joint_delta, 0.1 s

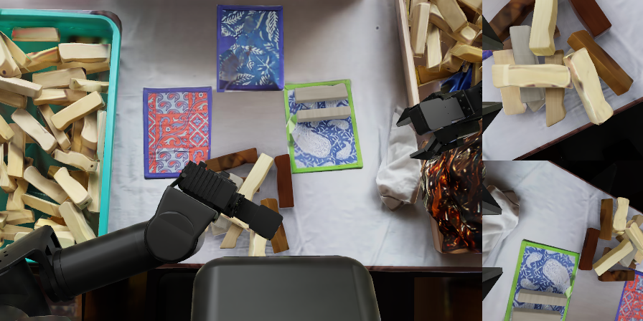R joints -26 -63 42 -99 0 2 79, 374 -277 193, -15 41 -90, 94 34 -1, 55. L joints -18 34 -68 -120 -66 42 -94, 265 84 107, 1 0 -100, -87 48 0, 56. Camera 146 33 1171, 19 0 -98, 0 -100 0

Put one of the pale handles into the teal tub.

R500500500499500501500501 L488500478505514512510499
